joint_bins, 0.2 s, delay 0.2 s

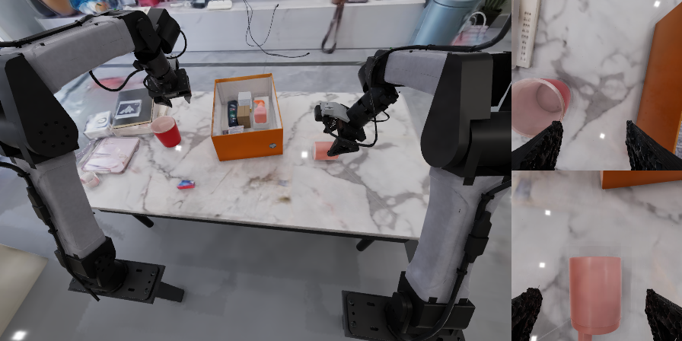R joints 5 125 100 -65 -30 -89, 410 -186 69, -4 49 -87, 100 7 -1, 86. L joints -10 117 109 -64 -10 -29, 465 260 154, 33 12 -94, 34 -94 1, 54. Camera -41 -76 552, 56 15 -81, 14 -99 -8

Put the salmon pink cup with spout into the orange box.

129 129 125 133 128 129 235 128 128 128 128 128 128 147
